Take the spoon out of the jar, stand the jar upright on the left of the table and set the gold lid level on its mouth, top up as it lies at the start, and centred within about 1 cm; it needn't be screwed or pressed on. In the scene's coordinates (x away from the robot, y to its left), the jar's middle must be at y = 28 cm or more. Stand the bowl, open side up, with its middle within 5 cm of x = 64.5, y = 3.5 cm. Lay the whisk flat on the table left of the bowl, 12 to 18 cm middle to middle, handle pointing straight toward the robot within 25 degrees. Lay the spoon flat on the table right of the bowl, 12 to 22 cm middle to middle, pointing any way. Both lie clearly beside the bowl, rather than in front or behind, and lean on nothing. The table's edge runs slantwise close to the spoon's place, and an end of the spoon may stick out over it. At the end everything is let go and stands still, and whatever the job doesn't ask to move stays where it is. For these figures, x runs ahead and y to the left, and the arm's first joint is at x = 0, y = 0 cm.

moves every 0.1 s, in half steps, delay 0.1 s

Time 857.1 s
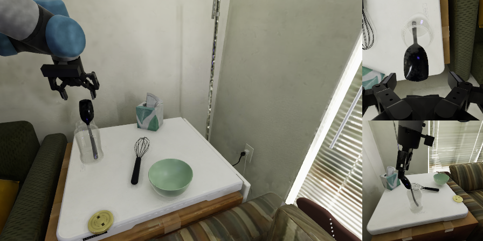C528 R411564403493595530402500479084

R521516458500518500500
R513510474500510500500
R508506485
R504504493
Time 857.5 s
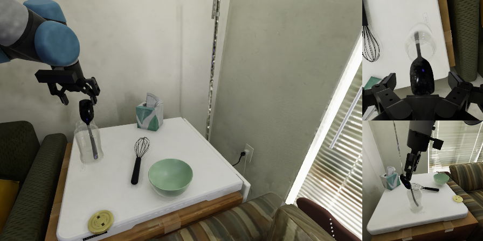C528 R414566397496595531401500488085

R501504496
R501504496
hold
hold
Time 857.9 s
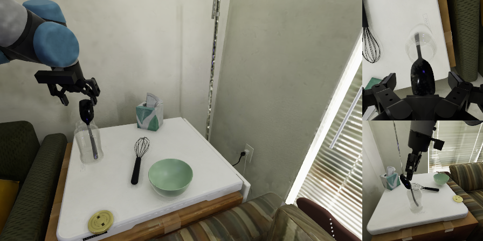C528 R414566396496595531401500488085

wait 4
R500526500500498500500
R500552500500494500500
R500580500500494500500
R499602498500492502500
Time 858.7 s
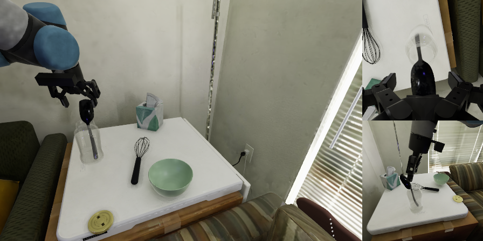C528 R414569396496595531401500488085

R499598498500494502500
R499590498
R499570498
R499556498
